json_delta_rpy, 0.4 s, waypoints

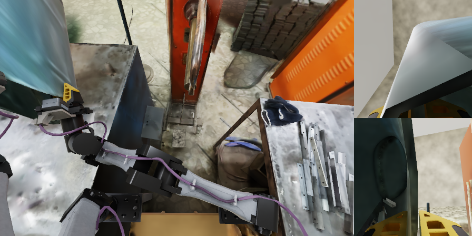R 322 343 211, 85 18 50, 24 -97 -5, 6. L 268 427 373, 96 18 23, 25 -13 -96, 9. Camera 57 5 560, 43 1 -90, 1 -100 -1

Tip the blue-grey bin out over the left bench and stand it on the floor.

{"right": {"position": {"x": -0.8, "y": -9.8, "z": 34.7}, "rotation": {"roll": 1.3, "pitch": -5.3, "yaw": 0.0}, "grip": 0.00}, "left": {"position": {"x": -7.9, "y": -22.3, "z": 22.3}, "rotation": {"roll": 3.8, "pitch": -3.4, "yaw": -3.7}, "grip": 0.00}}
